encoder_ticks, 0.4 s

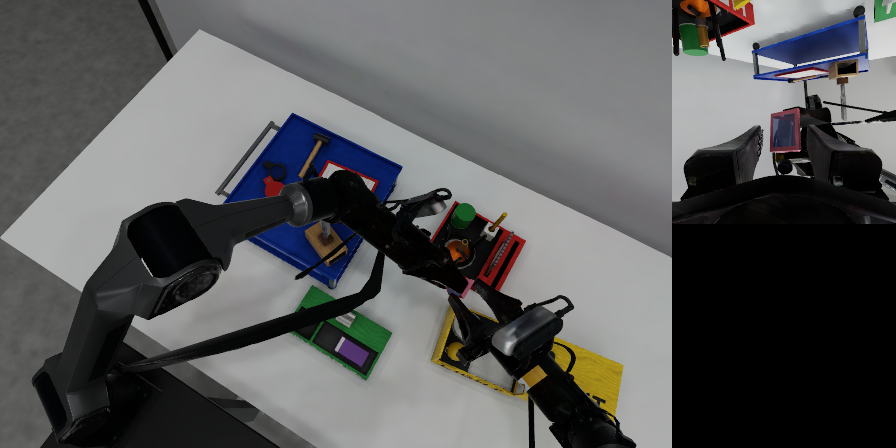R joints -2 121 -52 -67 -64 32, 410 -92 188, 47 85 -23, -86 50 9, 43. L joints -23 134 -96 -77 58 34, 415 -58 190, 1 -90 -43, 16 43 -89, 40. Camera 167 1 835, 34 20 -92, 52 -86 0
2028,3429,1452,1290,1319,2409,43,1792,3578,954,1169,2709,2430,40

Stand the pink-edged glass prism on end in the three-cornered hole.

2057,3446,1416,1316,1351,2412,42,1792,3578,954,1169,2710,2430,0
